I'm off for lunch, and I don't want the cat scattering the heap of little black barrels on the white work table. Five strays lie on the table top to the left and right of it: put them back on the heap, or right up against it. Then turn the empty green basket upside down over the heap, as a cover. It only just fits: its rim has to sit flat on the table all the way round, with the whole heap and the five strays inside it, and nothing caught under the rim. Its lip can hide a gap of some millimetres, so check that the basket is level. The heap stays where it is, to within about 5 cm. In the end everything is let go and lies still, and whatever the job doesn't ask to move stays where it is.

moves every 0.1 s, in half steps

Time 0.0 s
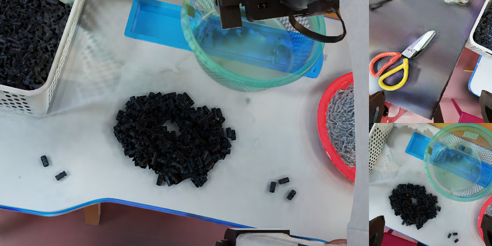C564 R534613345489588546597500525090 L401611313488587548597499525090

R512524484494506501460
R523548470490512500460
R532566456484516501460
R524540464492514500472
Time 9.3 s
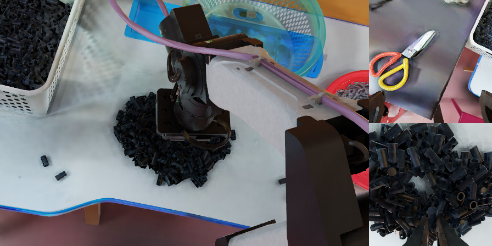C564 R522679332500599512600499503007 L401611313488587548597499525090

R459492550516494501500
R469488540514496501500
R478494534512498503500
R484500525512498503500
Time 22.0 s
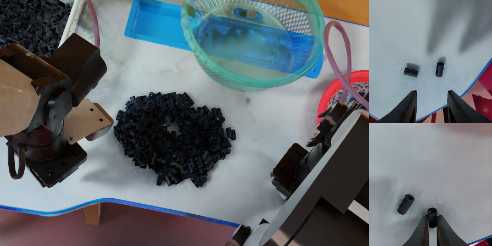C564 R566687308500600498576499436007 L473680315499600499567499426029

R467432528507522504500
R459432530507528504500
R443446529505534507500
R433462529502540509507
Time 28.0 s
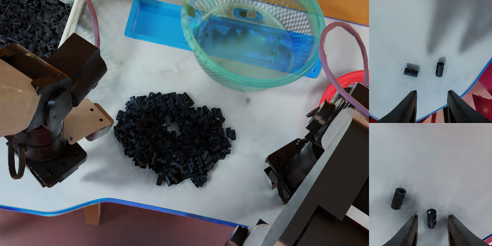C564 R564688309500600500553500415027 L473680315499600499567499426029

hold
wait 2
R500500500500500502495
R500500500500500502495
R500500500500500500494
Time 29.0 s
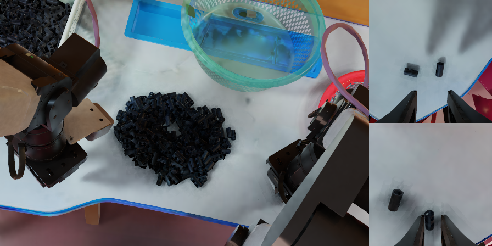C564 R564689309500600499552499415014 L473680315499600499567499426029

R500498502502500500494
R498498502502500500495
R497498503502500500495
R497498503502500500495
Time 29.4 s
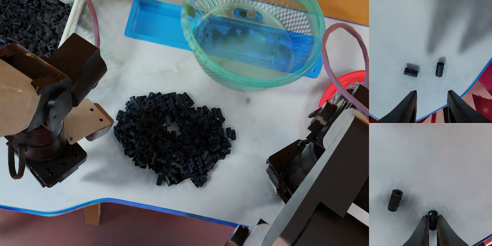C564 R564689309500600499552499415007 L473680315499600499567499426029

R497498503500500500495
R497498503502500500495
R498498502502500500507
R500482502
R497468503
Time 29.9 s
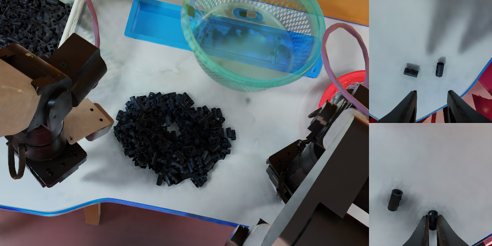C564 R564688308500600499552499415007 L473680315499600499567499426029

R479448514503506503500
R461434530507514504500
R447428540509520506500
R430442540507526508500
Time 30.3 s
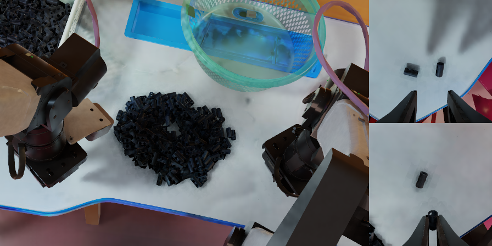C564 R560680313501600503551502414007 L473680315499600499567499426029

R420458540506530511500
R413468543506532511500
R438474534506530509500
R440476540509532508500
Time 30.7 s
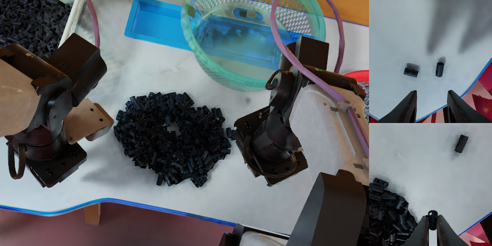C564 R548677318498600504543505410007 L473680315499600499567499426029

R435478545510532508500
R420480557510530508500
R438482550510526508500
R440486553510530508500
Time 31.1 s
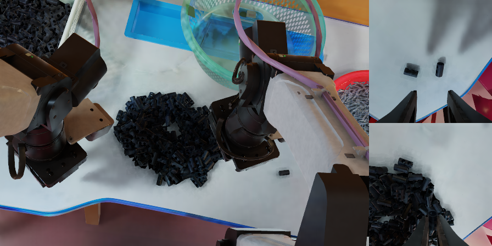C564 R538676323496600507534508406007 L473680315499600499567499426029

R433488555513530507500
R419488563515528507500
R437488556513526507500
R445492556513528507500 L506510499
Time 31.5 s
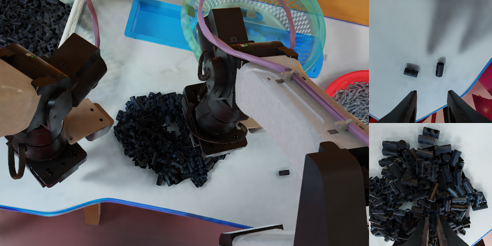C564 R528676329494599510526511404007 L473680315499600499567499426029

R448498554513528505500 L511518498
R444500551513524505500 L515524497
R449498548513522505500 L513524497
R457494546514520503500 L511520498
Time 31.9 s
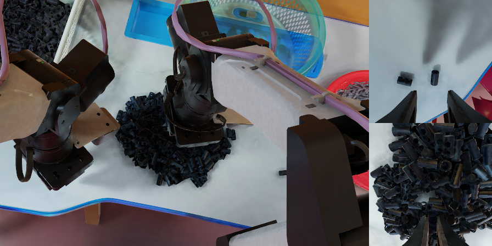C564 R520679333493599513517514402007 L475682315499600499566500425029

R469490540512516503500 L505516497
R479496530510510502500 L501520496
R489502524508508502500 L499524496
R490508518506504501500 L495528493
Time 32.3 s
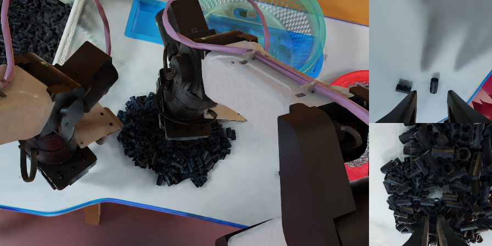C564 R518679336493598516512517402007 L476684315500600500566500425029

R491512512 L494530491
R494516507 L494528491
R495518503 L495526493
R496516501 L495522493
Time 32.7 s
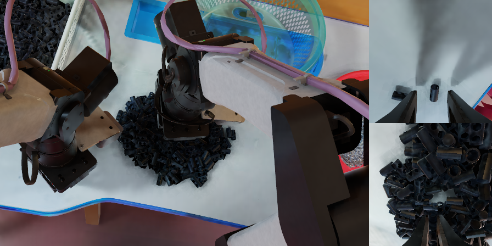C564 R518682337493598517512518402007 L476687315500600500566500425028

R495508503 L494518491
R495504503 L494514491
R495502503 L494512489
L494512489
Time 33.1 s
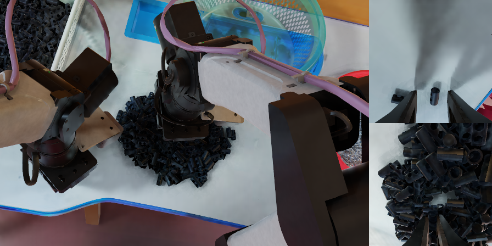C564 R517682337493598517512518402007 L477687315500600500566500425028

L492512488
L492512488
L492512488
L492512488
L492512488
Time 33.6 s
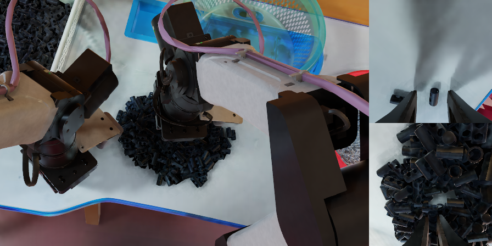C564 R517683337493598517512518402007 L477688315500600500566500425028

L492510490
L495506493
L495506493
L495506493
L495506493
L495506493
L495506493
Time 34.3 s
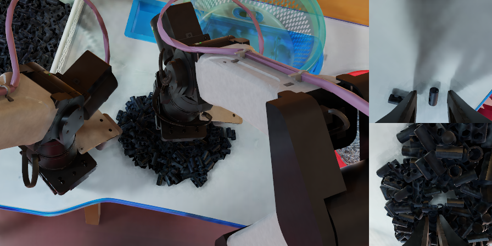C564 R517683337493598517511518402007 L476688315500600499567500426028

L495506495
L497504495
hold
hold
hold
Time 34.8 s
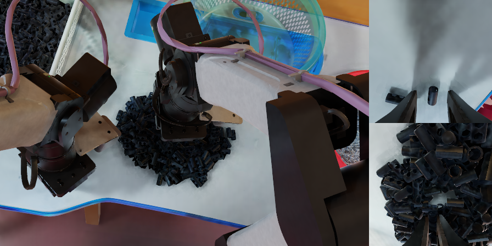C564 R517683337493598517511518402007 L476689314499600499567500426028

R500498500500500500529 L500500500500500500495
R500498500500500500529 L500500500500500500495
R500498500500500500518 L500500500500500500494
L500500500500500500494
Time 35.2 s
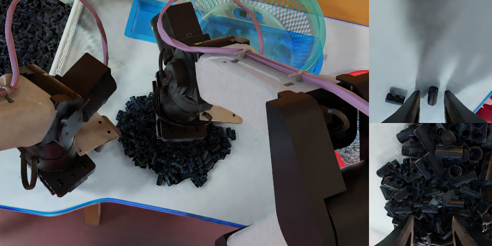C564 R517683337493598517511518402036 L476689314499600499567500426021

L500500500500500500494
L500500500500500500494
L500500500500500500494
L500500500500500500494
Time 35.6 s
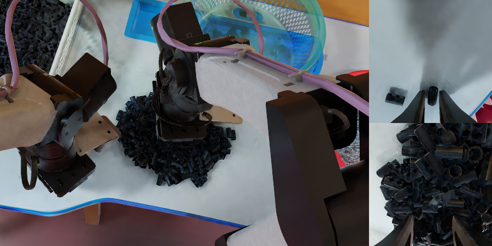C564 R517683337493598517511518402036 L476689314499600499567500426012

L500500500500500500495
L500500500500500500495
L500500500500500500495
L500500500500500500495
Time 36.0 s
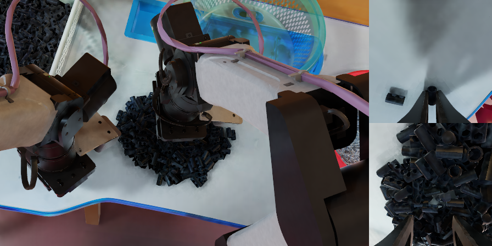C564 R517683337493598517511518402036 L476689314499600499567500426007

L500500500500500500495
L500500500500500500495
R500478502 L500486500500502500507
R500458502 L500470500
R526452491498500500500 L516450510503504497500
R554456477495500497500 L534430522506508493500
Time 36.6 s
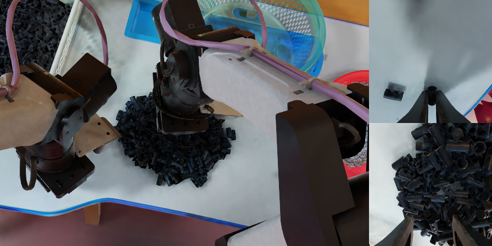C564 R518677339493598519511520403036 L476687314498600497567499426007

R574472461489500496500 L548416533508512490500
R582486452485496495500 L563424540509514488500
R583496446482492496500 L565438538508514490500
R580504443482490498500 L568454535506514491500
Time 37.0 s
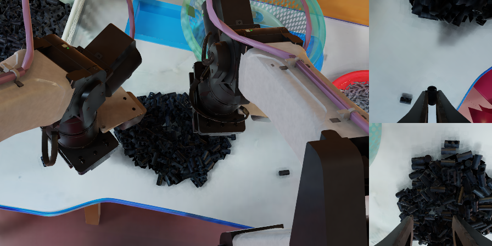C564 R532673336497598517508517402036 L486677321505600504563500422007

R578510439480490500500 L570472535504514493500
R575512438480488500500 L570482535501514494500
R572510442482488500500 L571482540502514492500
R570512441484488501500 L575482543504514493500
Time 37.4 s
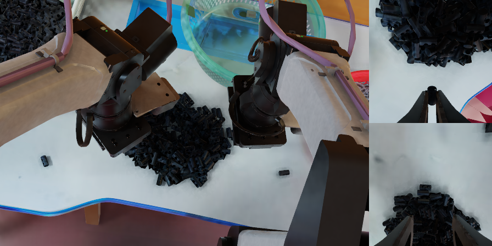C564 R546674330500599511508511401036 L498676327508600505558499419007

R570514441483488503500 L575484543504516491500
R567516445485486503500 L573488540506516491500
R567526447485486503500 L574496538504516491500
R560534449483486503500 L570502537504516491500
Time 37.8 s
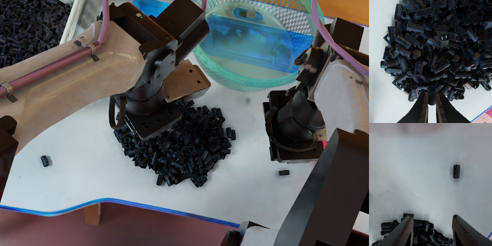C564 R559675324501600506508506401036 L509676334513599507553499415007

R553540454483486503500 L566504537504514491500
R538532465487488501500 L548502526503512495500
R519536477494490501500 L528502514503508497500
R505540485496492501500 L513502507503506497500
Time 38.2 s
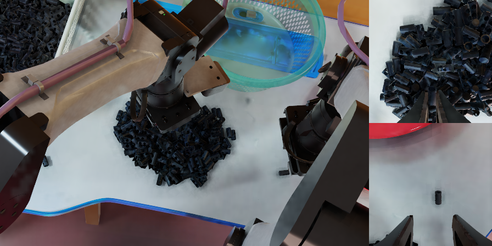C564 R565679320501600501512501401036 L516679337515599508550499413007

R497544487495494503500 L507504504
R498540489 L505508503
R500534492 L505510503
R500530492 L505508505
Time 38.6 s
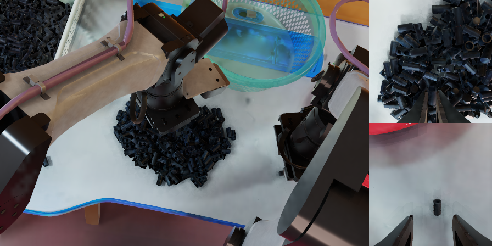C564 R565684320500600500514500401036 L516680337515599508550499413007

R498528489 L505510503
R498528489 L505512503
R499528487 L505512503
R497522487 L505508505
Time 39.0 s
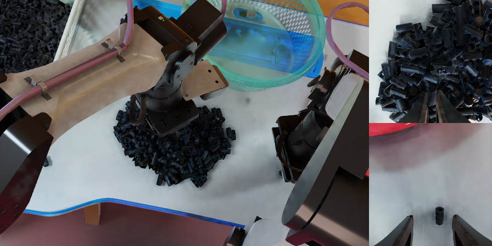C564 R565687320501600500514500401036 L516681337515599508549499413007

R497516487 L505506503
R497512487 L505506503
R495512485 L503506503
R495512485 L503504503
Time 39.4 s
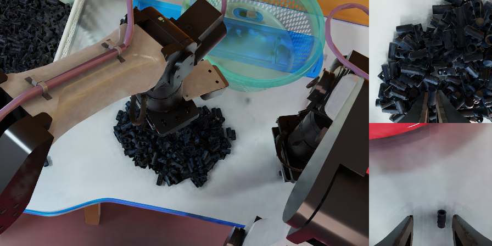C564 R566687321501600501514501401036 L516681337515598508549499413007

R496512483 L503504503
R494512482 L503504503
R494512482 L503504503
R494512482 L503504503
R494512482 L503504503
R494512482
